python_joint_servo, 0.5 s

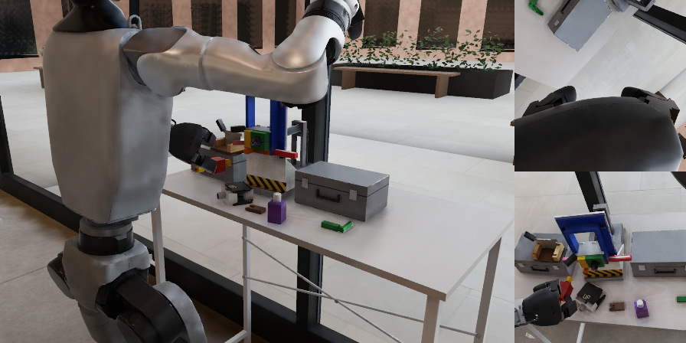R joints -36 -82 -4 -6 -22 -16 16, 344 -220 396, 60 9 -80, 54 69 48, 52, tips -27 55 130, -29 117 127, -56 47 56. L joints -42 58 -83 -5 91 17 26, 287 99 82, 73 4 -68, -7 -99 -14, 29, tips 11 59 125, 9 94 130, 44 34 51. Camera -389 -638 381, 72 62 -30, 65 -76 0
right.servo_j([-0.634, -1.423, -0.071, -0.104, -0.377, -0.271, 0.278])
right.gripper.move(0.052)
right.move_thumb(-0.027, 0.055, 0.130)
right.move_index(-0.029, 0.117, 0.127)
right.move_middle(-0.056, 0.047, 0.056)
left.servo_j([-0.726, 1.017, -1.450, -0.082, 1.592, 0.295, 0.445])
left.gripper.move(0.029)
left.move_thumb(0.011, 0.059, 0.125)
left.move_index(0.009, 0.094, 0.130)
left.move_middle(0.044, 0.034, 0.051)

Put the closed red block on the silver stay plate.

right.gripper.move(0.058)
left.servo_j([-1.015, 0.769, -1.311, -0.542, 1.470, 0.235, -0.518])
left.gripper.move(0.000)
